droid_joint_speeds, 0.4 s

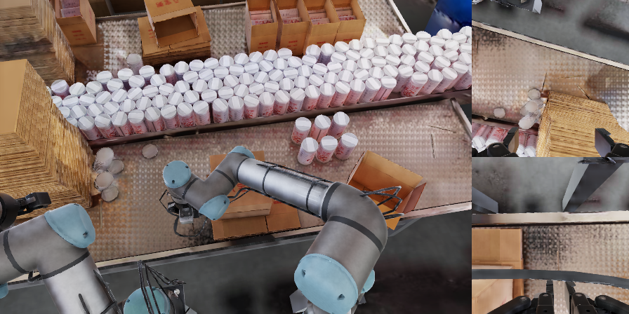R joints 134 -77 106 -118 -90 45, 295 164 129, -1 0 -100, 2 100 0, 17. L joints 107 -127 94 -80 -91 2, 219 510 512, 36 10 -93, -27 96 0, 87. Camera -116 70 1254, 47 -8 -88, -16 -99 0

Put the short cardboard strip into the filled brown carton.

[0.00, 0.09, 0.08, -0.17, 0.00, -0.03, 0.80, 0.00, 0.00, 0.00, 0.00, 0.00, 0.00, 0.00]
